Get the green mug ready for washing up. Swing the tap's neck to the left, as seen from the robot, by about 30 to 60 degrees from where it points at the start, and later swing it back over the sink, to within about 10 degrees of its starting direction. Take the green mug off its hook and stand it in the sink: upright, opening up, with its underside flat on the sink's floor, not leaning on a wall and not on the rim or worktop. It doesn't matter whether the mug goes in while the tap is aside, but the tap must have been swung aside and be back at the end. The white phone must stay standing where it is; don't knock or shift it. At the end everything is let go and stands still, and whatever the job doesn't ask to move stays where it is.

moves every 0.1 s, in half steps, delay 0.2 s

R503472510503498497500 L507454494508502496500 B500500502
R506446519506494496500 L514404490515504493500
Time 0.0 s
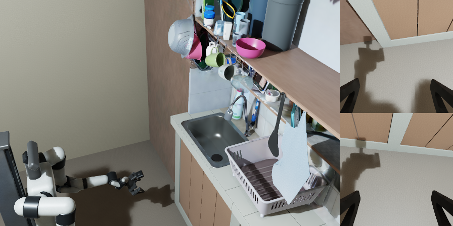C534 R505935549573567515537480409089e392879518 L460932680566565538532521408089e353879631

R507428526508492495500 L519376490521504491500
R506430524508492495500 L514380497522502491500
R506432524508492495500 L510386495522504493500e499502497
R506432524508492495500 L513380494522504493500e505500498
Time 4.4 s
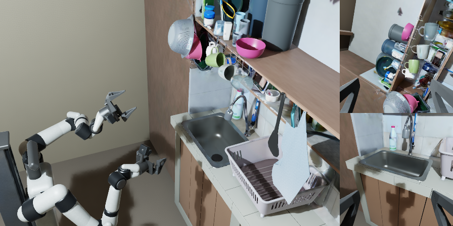C534 R492789590563507577577499437089e425850527 L462714596586453519549586488089e381778641

hold
L495494496
L497496497
L497498497
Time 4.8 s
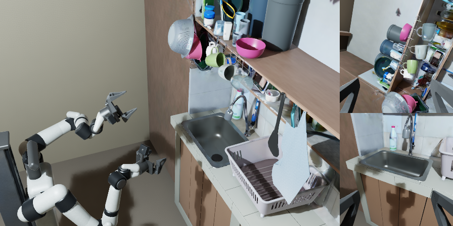C534 R492789590563507577577499437089e425850527 L463715596587455518548587487089e381778642

L499498497
hold
hold
hold
hold
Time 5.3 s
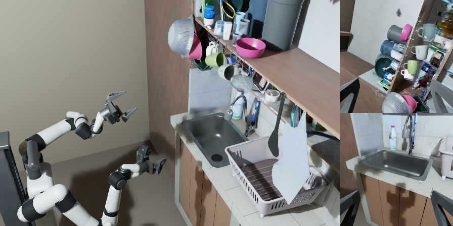C534 R492789590563507577577500436089e425850527 L463715596587454518548587487089e381778642

hold
B504502500
B509504500
B514506500
B517507500
B518508500
B518508500
B518508500
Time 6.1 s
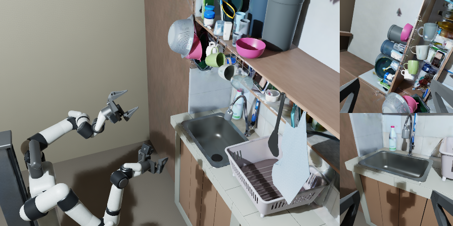C534 R495789592563507577577500436089e427850529 L465714598587454518549586488089e383778643

B518508500
B518508500
B518508500
B517508500
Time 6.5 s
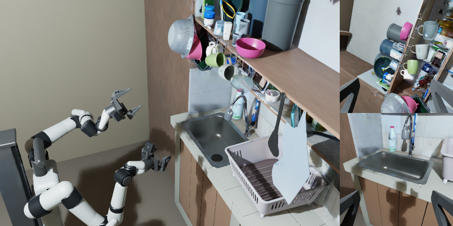C534 R498789595563507577577500436089e431850533 L469714601587454518549586488089e387778647

B517508500
B517508500
B518508500
B518507500
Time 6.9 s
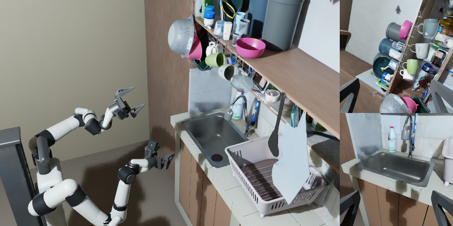C534 R502789598563507577577500436089e435850536 L472714604587454518549586488089e390778650

B518508500
B518508500
B518508500
B518508500
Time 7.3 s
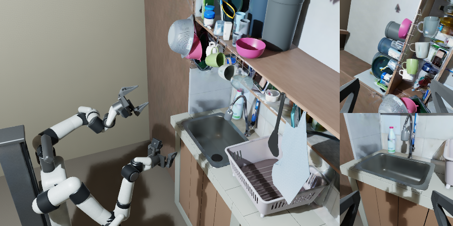C534 R505789602563507577577500436089e438850539 L476714608587454518549586488089e394778653

B518508500
B518508500
B518508500
B517508500
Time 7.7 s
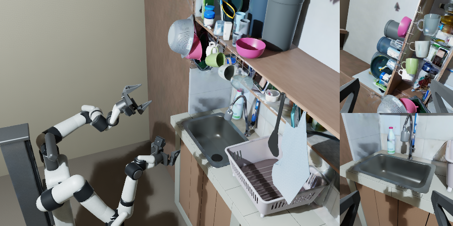C534 R509789605563507577577500436089e442850543 L479714611587454518549586488089e397778657

B517508500
B517508500
B518508500
B518508500
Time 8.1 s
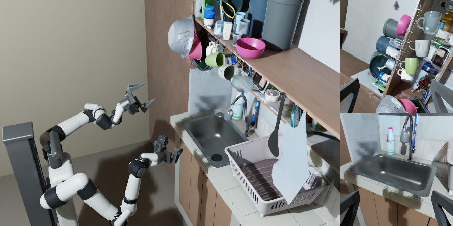C534 R513789608563507577577500436089e445850546 L483714614587454518549586488089e401778660

B518508500
B518508500
B518507500
B518507500
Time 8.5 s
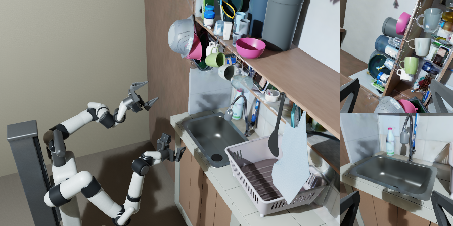C534 R516789612563507577577500436089e449850549 L487714618587454518549586488089e405778663

B518508500
B518508500
B517508500
B517508500
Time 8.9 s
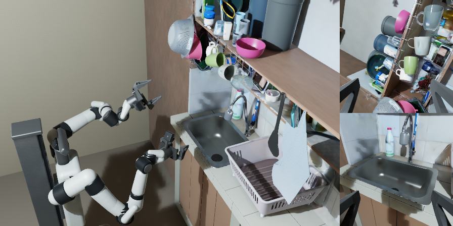C534 R520789615563507577577500436089e453850552 L490714621587454518549586488089e408778667

B517508500
B518508500
B518508500
B518508500
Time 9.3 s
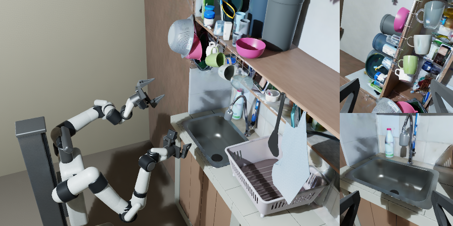C534 R523789618563507577577500436089e456850556 L494714624587454518549586488089e412778670

B518508500
B518508500
B518508500
B518508500
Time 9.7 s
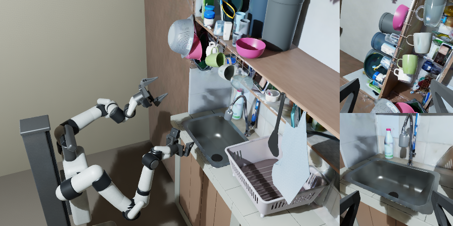C534 R527789622563507577577500436089e460850559 L497714627587454518549586488089e415778673

B518508500
B518508500
B518508500
B517508500
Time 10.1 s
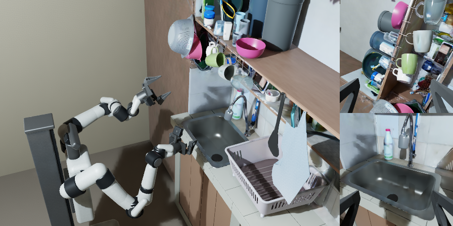C534 R530789625563507577577500436089e463850562 L501714631587454518549586488089e419778677

B517508500
B517508500
B518508500
B518508500
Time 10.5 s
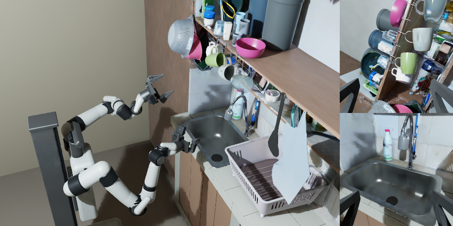C534 R534789628563507577577500436089e467850566 L504714634587454518549586488089e422778680

B518508500
B518508500
B518508500
B518508500
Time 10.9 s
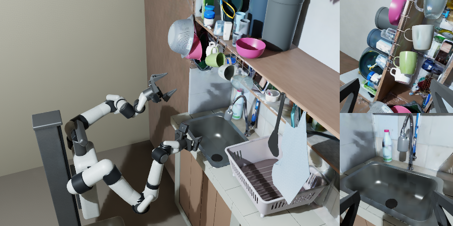C534 R538789632563507577577500436089e470850569 L508714638587454518549586488089e426778683

B518508500
B518507500
B518507500
B517507500
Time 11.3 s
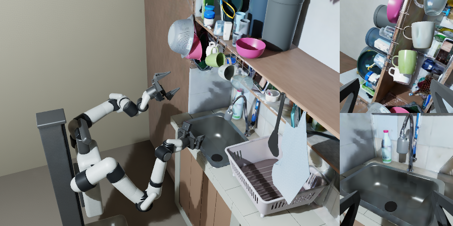C534 R541789635563507577577500436089e474850572 L512714641587454518549586488089e430778687

B517508500
B517508500
B518508500
B518508500
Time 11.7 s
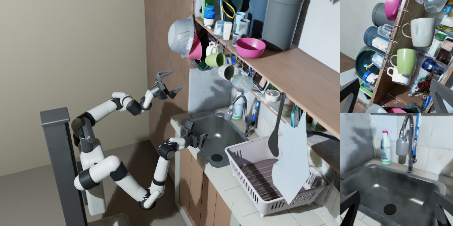C534 R545789638563507577577500436089e478850576 L515714644587454518549586488089e433778690

B518508500
B518508500
B518508500
B518508500
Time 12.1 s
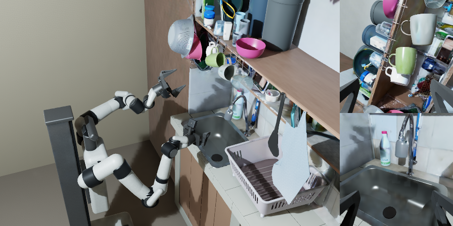C534 R548789642563507577577500436089e481850579 L519714647587454518549586488089e437778693

B518508500
B518508500
B518508500
B518508500
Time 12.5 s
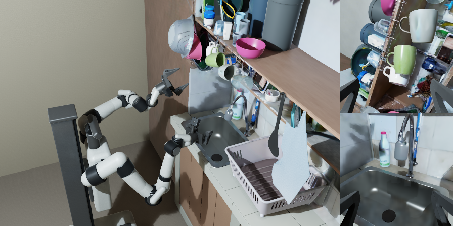C534 R552789645563507577577500436089e485850582 L522714651587454518549586488089e440778697

B518508500
B517508500
B517508500
B517508500
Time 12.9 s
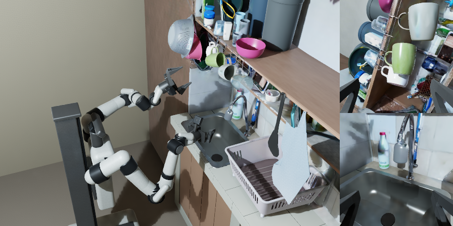C534 R556789648563507577577500436089e488850586 L526714654587454518549586488089e444778700

B518508500
B518508500
B518508500
B518508500
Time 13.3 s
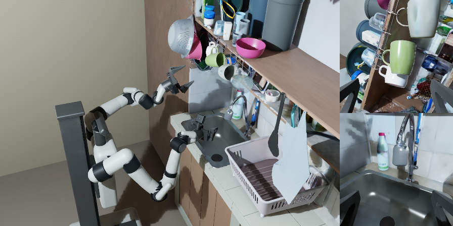C534 R559789652563507577577500436089e492850589 L529714657587454518549586488089e447778703

B518508500
B518508500
B518508500
B518508500
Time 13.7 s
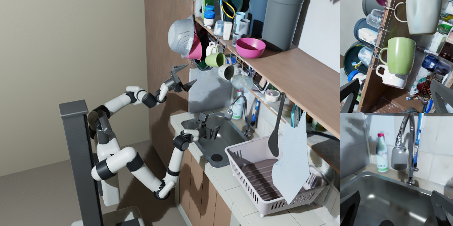C534 R563789655563507577577500436089e495850592 L533714661587454518549586488089e451778707

B513506500
B508504500
hold
hold
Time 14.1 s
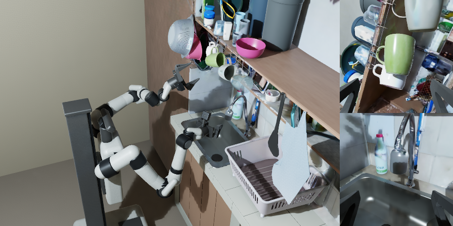C534 R566789658563507577577500436089e499850595 L536714664587454518549586488089e454778709

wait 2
R518502520 L524488509499492502500
R535504537 L551476519500484504500
R537502539 L552476515500484504500
R535490539 L549474506503486503500
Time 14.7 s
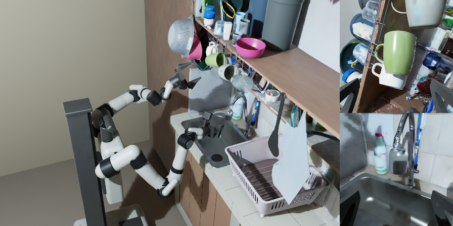C534 R569791660563508577577501437089e499849596 L540713667586455522548587489089e455776708

R543490546e513470505 L555470508503486503500
R534494540e511474504 L545476506501488503500
R531492537500500496500 L537480503
R533494538 L533478502
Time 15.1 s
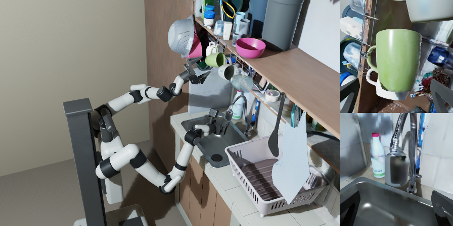C534 R577792669563508577577502437089e501846598 L551708672585457532547588494089e458772699

R530498541 L530478505502498501500
R514492525 L516486504
R508486524 L510488497
R510488525 L511486498
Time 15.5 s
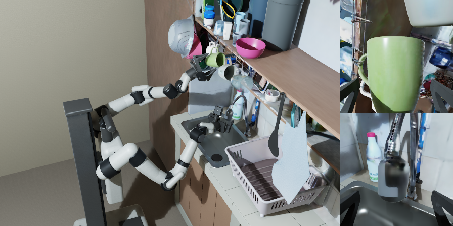C534 R583793675564508576577501436089e503842600 L558705674584458533546589496089e460771694

R508494529 L513486500
R504492523 L509490504
R504490518 L507490498
R504488518 L505488498
